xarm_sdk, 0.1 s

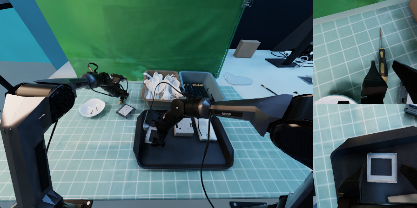R 281 30 35, 4 40 -92, 99 -15 -2, 99. L 533 241 33, 46 -14 -88, -30 -95 -1, 49. Camera 16 32 521, 68 -1 -73, 1 -100 2
right.set_servo_cartesian([281.0, 30.0, 35.3, -178.7, -23.7, 80.6])
right.set_gripper_position(846)
left.set_servo_cartesian([532.5, 241.3, 33.2, -179.6, -28.7, -17.5])
left.set_gripper_position(419)

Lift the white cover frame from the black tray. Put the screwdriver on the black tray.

right.set_servo_cartesian([283.5, 27.8, 26.4, -179.3, -23.7, 80.0])
right.set_gripper_position(850)
left.set_servo_cartesian([530.6, 238.4, 22.3, -180.6, -28.5, -16.7])
left.set_gripper_position(408)
